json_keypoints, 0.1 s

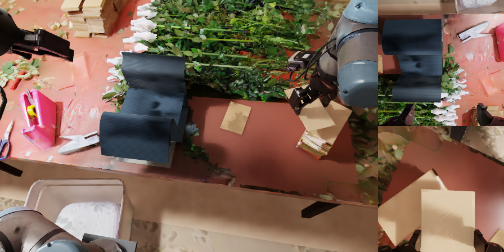R 481 -217 162, 1 1 -100, -40 92 0, 75. L 375 360 429, 48 -1 -88, 2 100 0, 87. Camera 71 2 757, 46 16 -87, 16 -98 -9
{"right": {"points": [479.5, -217.6, 281.7, 499.8, -260.3, 161.6, 461.7, -172.8, 161.9]}, "left": {"points": [318.0, 361.7, 534.5, 376.6, 413.7, 429.0, 374.1, 306.5, 429.2]}}

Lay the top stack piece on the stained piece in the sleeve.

{"right": {"points": [476.8, -179.5, 290.5, 507.6, -205.3, 170.6, 448.1, -152.0, 170.5]}}
